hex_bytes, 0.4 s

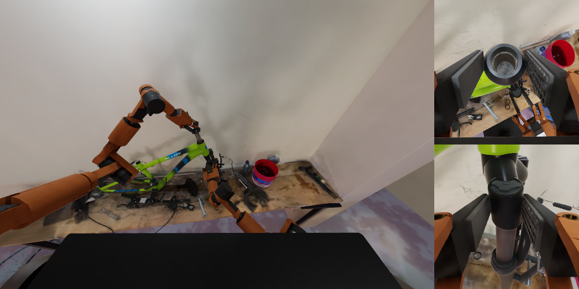R -45 636 525, -12 36 93, 94 -25 21, 32. L -128 407 589, 34 81 48, 94 -24 -25, 44. Base. Camera 1054, 0 66 75, 100 -1 0

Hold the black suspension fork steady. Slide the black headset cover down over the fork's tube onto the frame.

800800800800800800AE77DB7FA8338017FD7F88B9800800800
